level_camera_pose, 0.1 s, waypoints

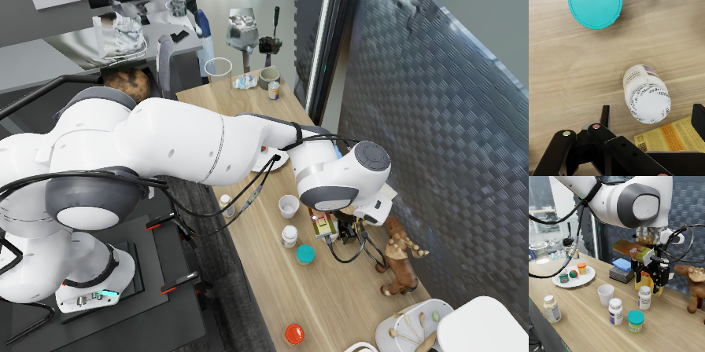R 203 782 311, 1 100 0, -20 0 98, 78. Camera 873, 0 85 52, 100 0 0
R551695328501600500480500598078

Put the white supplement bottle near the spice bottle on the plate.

R550703328500600500479500598076
